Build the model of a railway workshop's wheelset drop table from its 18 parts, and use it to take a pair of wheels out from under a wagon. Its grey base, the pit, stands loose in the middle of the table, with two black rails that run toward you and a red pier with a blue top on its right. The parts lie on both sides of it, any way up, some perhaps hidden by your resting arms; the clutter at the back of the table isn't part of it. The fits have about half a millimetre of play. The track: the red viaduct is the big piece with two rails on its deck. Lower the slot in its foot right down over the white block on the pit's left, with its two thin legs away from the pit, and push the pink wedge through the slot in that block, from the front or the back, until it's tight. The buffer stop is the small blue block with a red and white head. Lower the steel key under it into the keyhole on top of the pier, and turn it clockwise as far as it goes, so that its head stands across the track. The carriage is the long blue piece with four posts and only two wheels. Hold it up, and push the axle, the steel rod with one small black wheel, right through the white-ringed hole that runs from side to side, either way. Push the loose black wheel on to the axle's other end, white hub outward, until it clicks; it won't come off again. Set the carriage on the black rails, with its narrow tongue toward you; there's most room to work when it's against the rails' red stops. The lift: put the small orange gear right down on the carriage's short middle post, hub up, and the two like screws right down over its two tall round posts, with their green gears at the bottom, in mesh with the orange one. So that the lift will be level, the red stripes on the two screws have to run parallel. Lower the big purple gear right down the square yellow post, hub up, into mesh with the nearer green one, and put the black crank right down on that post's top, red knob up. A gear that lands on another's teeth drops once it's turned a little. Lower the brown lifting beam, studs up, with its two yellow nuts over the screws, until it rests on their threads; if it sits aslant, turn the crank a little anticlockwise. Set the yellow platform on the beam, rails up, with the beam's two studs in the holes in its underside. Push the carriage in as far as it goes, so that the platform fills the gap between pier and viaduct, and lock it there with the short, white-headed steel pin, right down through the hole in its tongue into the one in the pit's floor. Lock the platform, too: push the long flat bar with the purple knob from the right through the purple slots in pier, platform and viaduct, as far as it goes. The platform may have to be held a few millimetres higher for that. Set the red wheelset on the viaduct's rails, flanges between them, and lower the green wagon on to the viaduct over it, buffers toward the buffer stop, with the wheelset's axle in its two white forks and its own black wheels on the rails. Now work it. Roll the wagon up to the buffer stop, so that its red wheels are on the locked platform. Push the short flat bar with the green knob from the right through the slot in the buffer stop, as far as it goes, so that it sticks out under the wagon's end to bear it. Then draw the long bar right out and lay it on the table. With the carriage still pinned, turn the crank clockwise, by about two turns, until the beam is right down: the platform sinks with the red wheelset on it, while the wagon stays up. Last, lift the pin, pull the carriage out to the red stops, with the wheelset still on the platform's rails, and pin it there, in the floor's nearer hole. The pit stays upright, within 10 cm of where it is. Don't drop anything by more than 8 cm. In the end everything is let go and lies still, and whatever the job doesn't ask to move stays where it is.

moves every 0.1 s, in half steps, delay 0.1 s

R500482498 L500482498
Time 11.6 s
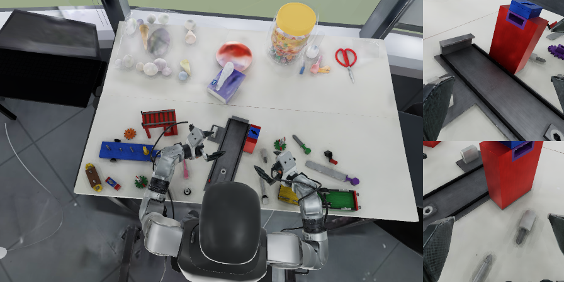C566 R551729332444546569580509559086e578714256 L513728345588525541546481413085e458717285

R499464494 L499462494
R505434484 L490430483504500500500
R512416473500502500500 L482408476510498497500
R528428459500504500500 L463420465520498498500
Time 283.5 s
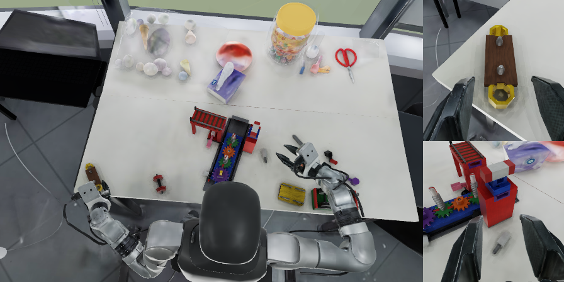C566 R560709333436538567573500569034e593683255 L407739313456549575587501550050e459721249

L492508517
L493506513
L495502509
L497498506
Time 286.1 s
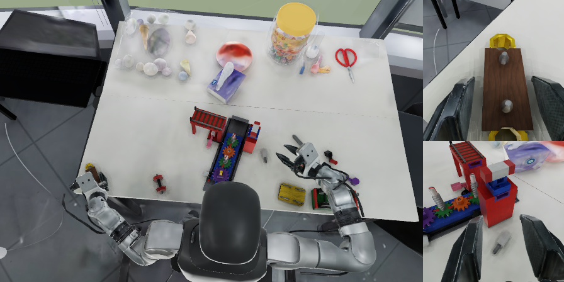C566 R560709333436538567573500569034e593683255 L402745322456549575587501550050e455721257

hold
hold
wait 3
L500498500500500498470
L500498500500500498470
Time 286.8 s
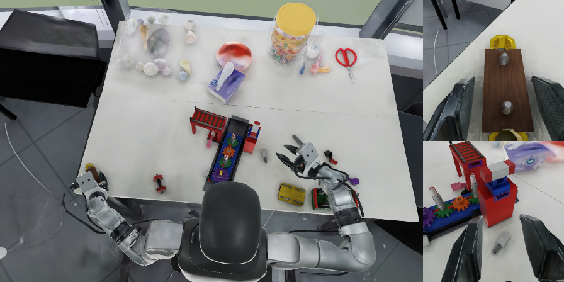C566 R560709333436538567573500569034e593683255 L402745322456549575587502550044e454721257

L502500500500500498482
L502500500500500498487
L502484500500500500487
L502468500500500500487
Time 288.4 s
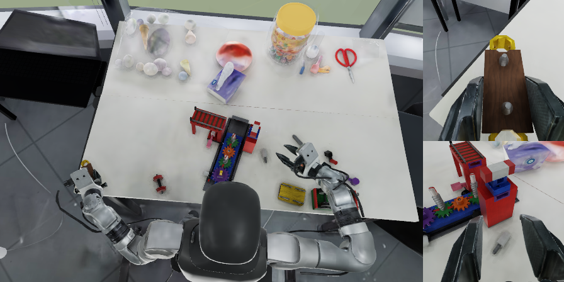C566 R560709333436538567573500569034e593683255 L402735322456549575587502550034e451719257

hold
L515488509502508500490
L532476515502516500490
L559460529504530498490
L580452539504540498490
L586454538504540498490
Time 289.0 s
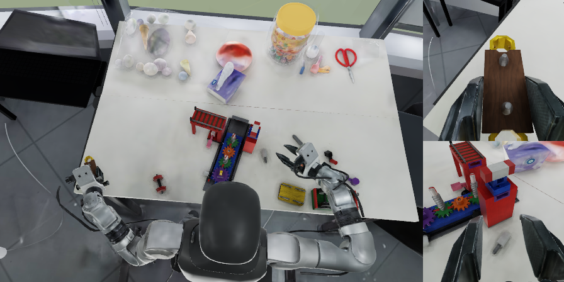C566 R560709333436538567573500569034e593683255 L407730325464547580591501540034e450718257

L584460534504536498490
L573468527502530496490
L573468527502528496490
L575466529504530496490
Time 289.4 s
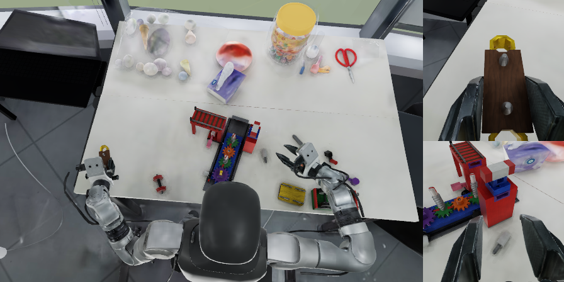C566 R560709333436538567573500569034e593683255 L420722330481546587598500521034e448716258

L575468527504530498490
L575470525502528498490
L579472527502528498490
L577472525502526498490
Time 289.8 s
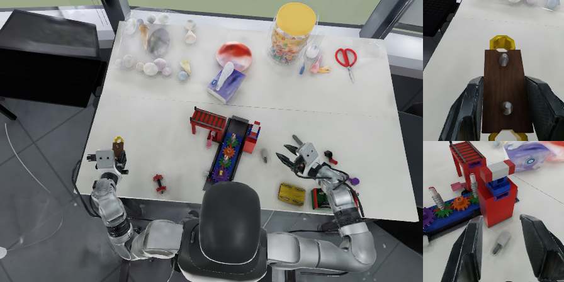C566 R560709333436538567573500569034e593683255 L433715334496543590600500504034e446715261

L576476523502526498490
L578476523500526498490
L576478521500524498490
L576480521500522498490
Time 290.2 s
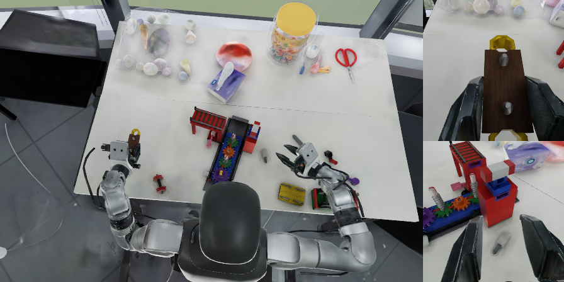C566 R560709333436538567573500569034e593683255 L446709338511541590599500488034e445714268

L578482521500522498490
L578484519498522498490e498486542
L578486517498520498490e491480531
L588490516498524496490
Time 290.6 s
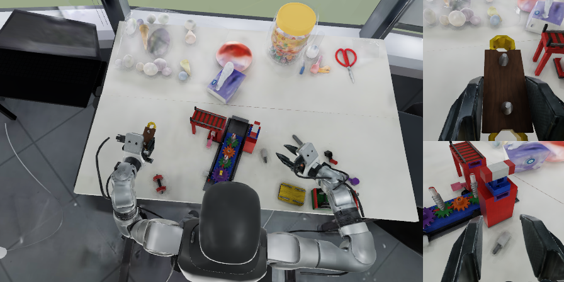C566 R560709333436538567573500569034e593683255 L458705342520540589597502477034e445713276

L590488516497522494490
L588492516498518496490
L589496512496518496490
L587498510496516498490
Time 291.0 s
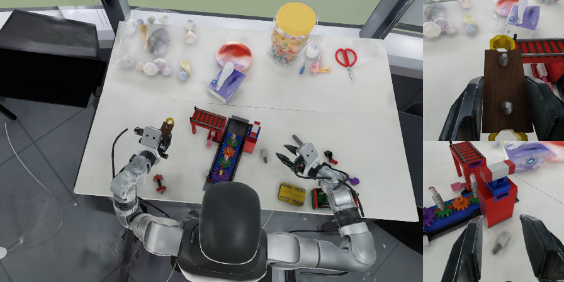C566 R560709333436538567573500569034e593683255 L473702344530540587594502467034e446710282

L587502508496514498490
L591506508494512499490e511488529
L587504508496510498490e504484526
L589508506494508499490
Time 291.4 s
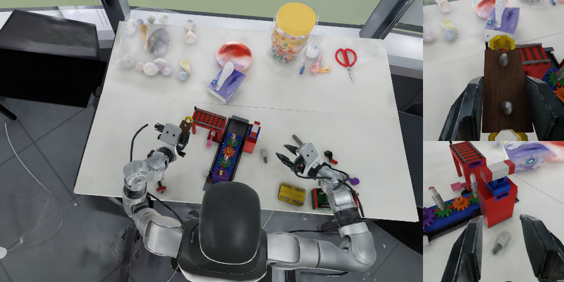C566 R560709333436538567573500569034e593683255 L487702345535541584592504460034e449709289

L591512504494504497490
L587514502494502497490
L584518500494500499490e543502530
L582522498494496501490e551504527
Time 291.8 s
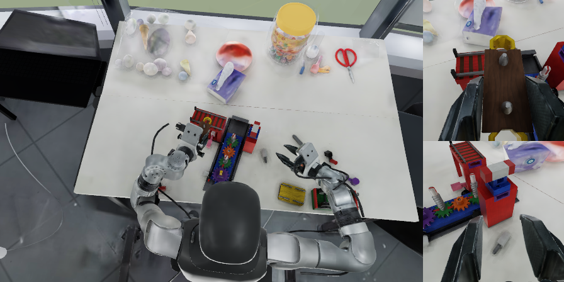C566 R560709333436538567573500569034e593683255 L501704345537543582591503458034e454709294

L578524499496494502490
L572526497496490502490
L560526498496488502490
L552522499498488502490
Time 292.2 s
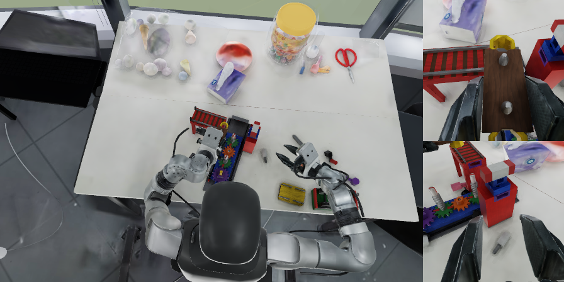C566 R560709333436538567573500569034e593683255 L515710344535547581592501460034e463711297

L540516500500488502490
L530508503502492502490
L522510504502494502490
L516512503
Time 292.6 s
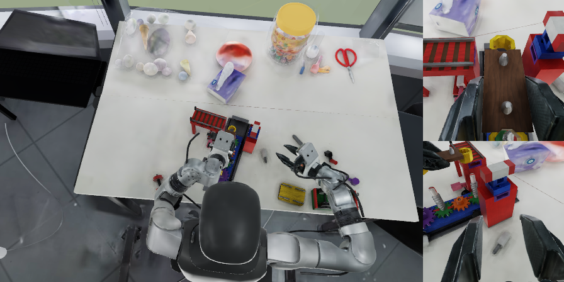C566 R560709333436538567573500569034e593683255 L521714343529549582594502466034e470713296

L514512501
L514510501500498500490
L516508501
L516510501
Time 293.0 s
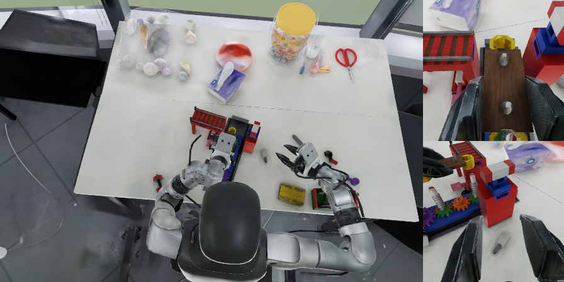C566 R560709333436538567573500569034e593683255 L521717343527549583595503468034e471715295

L514510503502498500490
L512504503
L510498503
L510494501e516504497
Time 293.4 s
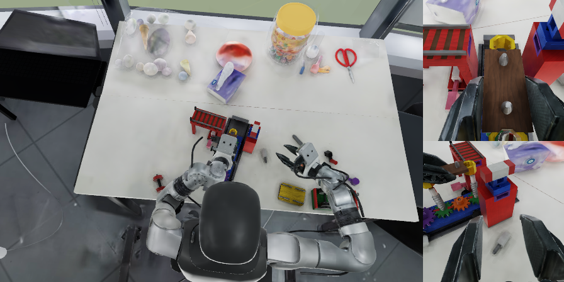C566 R560709333436538567573500569034e593683255 L522719343526550583595503469034e472716294

L510494501e516504497
L506492503
L502494504
L504496504
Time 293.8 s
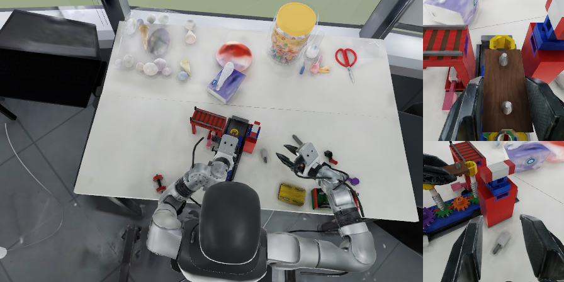C566 R560709333436538567573500569034e593683255 L523719342526549583595502469034e473716293

L504496502
hold
hold
hold
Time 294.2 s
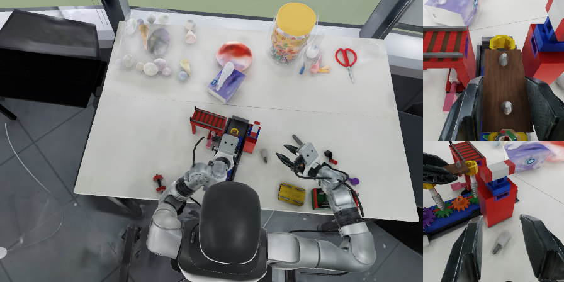C566 R560709333436538567573500569034e593683255 L523719343526549583595503469034e473716293

hold
L500504500
L500508500
L502512500
L500516498
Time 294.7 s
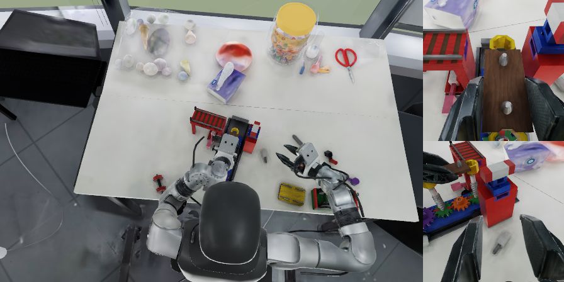C566 R560709333436538567573500569034e593683255 L524719343526548584595502469034e473716293

L500518498
L498518498
L498522498
L498524498
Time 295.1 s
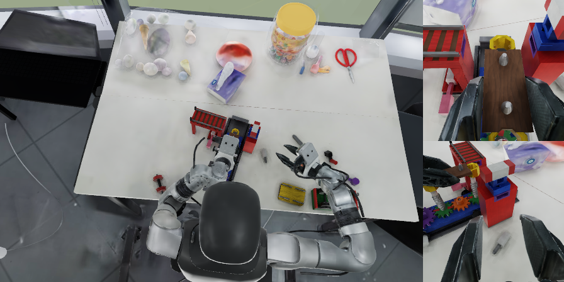C566 R560709333436538567573500569034e593683255 L524720343527548584595502468034e473717292

L498518498
L498514498
L498514496
L498512496
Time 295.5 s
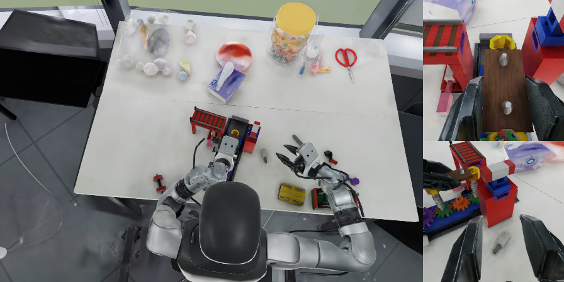C566 R560709333436538567573500569034e593683255 L524722343527548584595502469034e472717291

L500510496
L500508498
L498508498
L498508498
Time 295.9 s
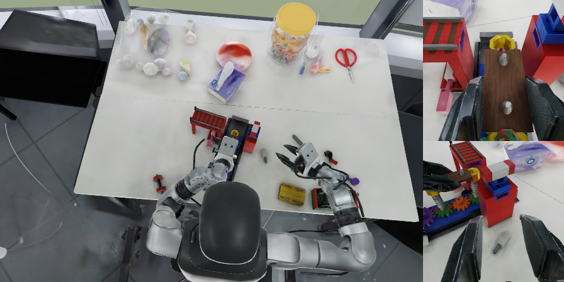C566 R560709333436538567573500569034e593683255 L524723343526548584595502469034e472717291

L498506498
L500506498
L500504498
hold
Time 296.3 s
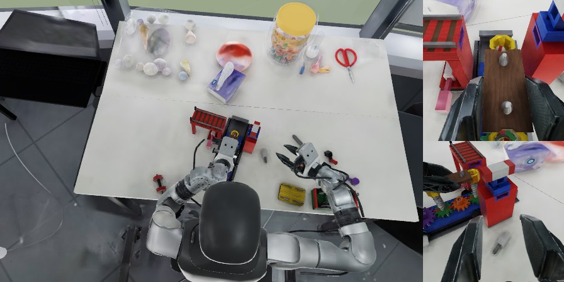C566 R560709333436538567573500569034e593683255 L524724343526549583595502469034e472717291

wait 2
L498504500
L496506500
L498504500
hold
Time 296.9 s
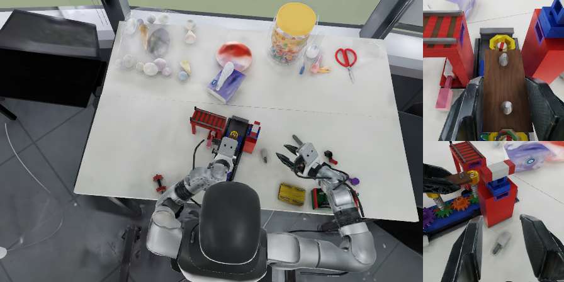C566 R560709333436538567573500569034e593683255 L523725343526549583595503469034e471718290

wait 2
L500496500
L502492500
L502490500
L502488500
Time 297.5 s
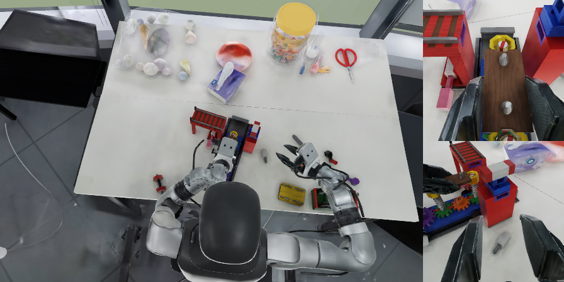C566 R560709333436538567573500569034e593683255 L523725343526549583595503469034e471718290

L502492500
L502496500
L502498500
L504502500
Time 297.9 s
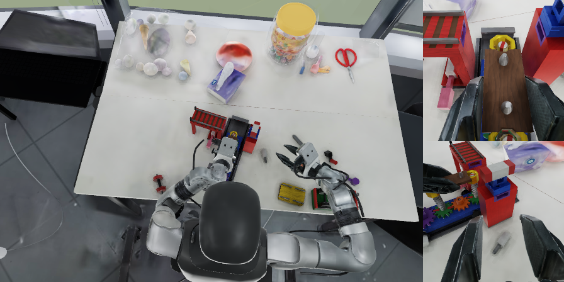C566 R560709333436538567573500569034e593683255 L523724343526549583595503469034e471718291

hold
hold
hold
hold
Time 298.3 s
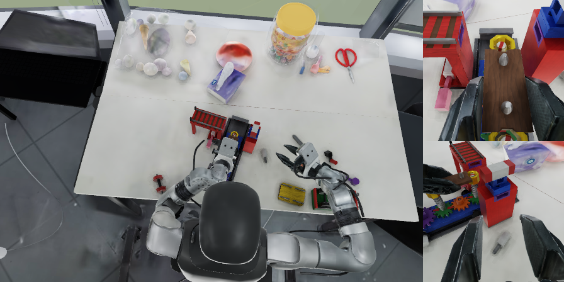C566 R560709333436538567573500569034e593683255 L524724343526549583595502469034e471718290

hold
L498504500
L498508502
L498510502
L500510502
L500512500
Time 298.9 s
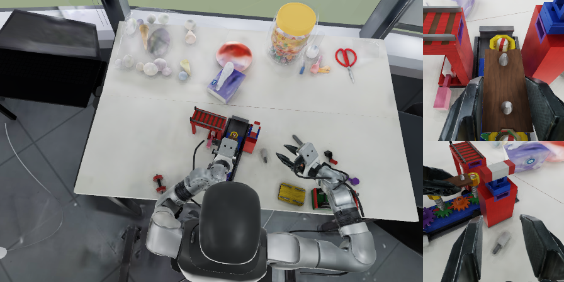C566 R560709333436538567573500569034e593683255 L523726343526549583595502469034e471718290

L500514500
L500512500
L500510500
L500506500
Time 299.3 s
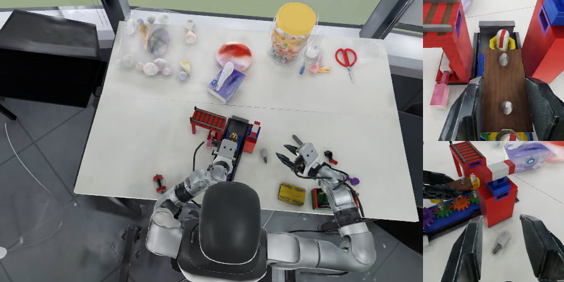C566 R560709333436538567573500569034e593683255 L523728343526549583595502469034e470718289

hold
L500504498
L500504498
L500504498
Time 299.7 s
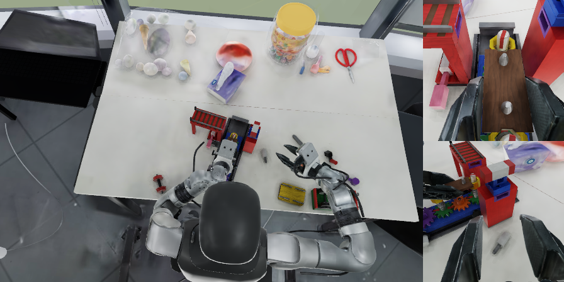C566 R560709333436538567573500569034e593683255 L524728343526548584595502469034e470719289

L500504498
L500500500
hold
hold
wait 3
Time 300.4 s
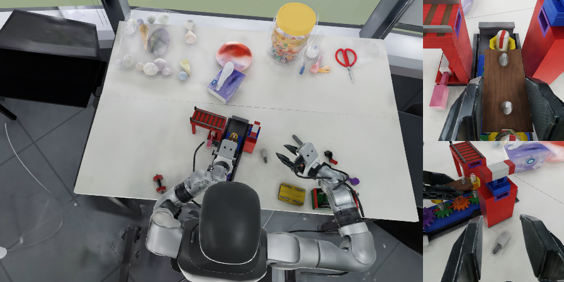C566 R560709333436538567573500569034e593683255 L524728343527548583595502468034e470718289

hold
L498500498
L498500496
L497500494
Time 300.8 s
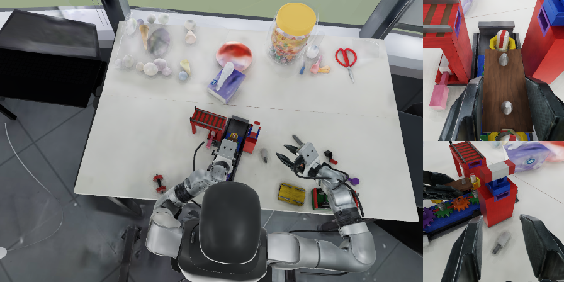C566 R560709333436538567573500569034e593683255 L524728343527549583595502468034e470718289

L499500492
L499500490
L499502490
L501502492
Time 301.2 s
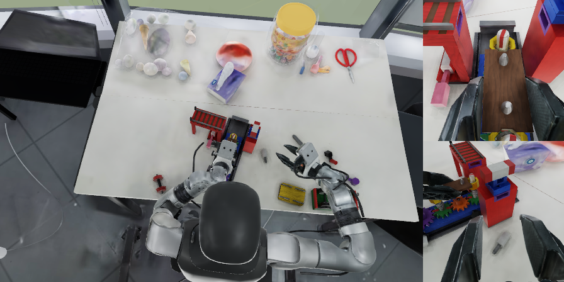C566 R560709333436538567573500569034e593683255 L523728342526549583595502469034e470719288

L501500494
L502502496
L502502496
L502502496
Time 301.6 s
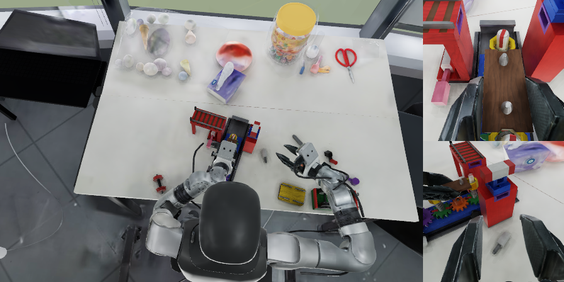C566 R560709333436538567573500569034e593683255 L523728342526548584595502469034e470719288

L502502496
L502502496
hold
hold
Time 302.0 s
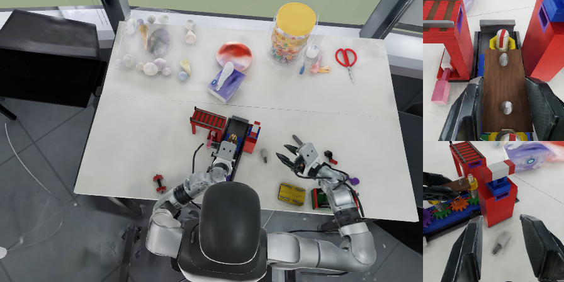C566 R560709333436538567573500569034e593683255 L523728342526548584595502469034e469719288

hold
hold
L500500500500500500514
L500500500500500500513
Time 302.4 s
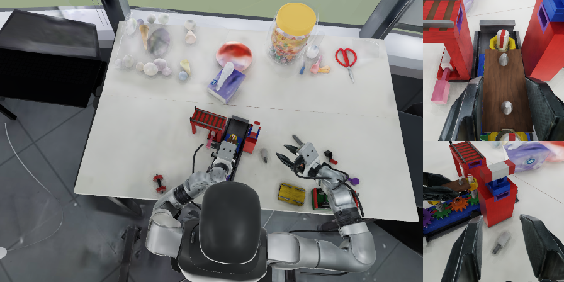C566 R560709333436538567573500569034e593683255 L523729341526549583595502469035e469719288

L498494498502500498509
L498486500
L497478494
L495472488
